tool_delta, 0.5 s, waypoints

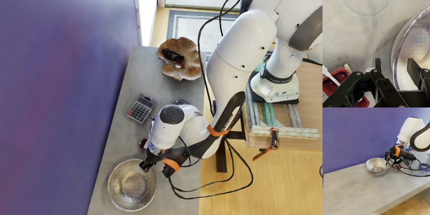R -44 858 175, -22 95 -23, -66 -32 -68, 46. Camera 937, 0 89 46, 100 0 0

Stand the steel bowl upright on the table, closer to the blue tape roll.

R498506516499500500499
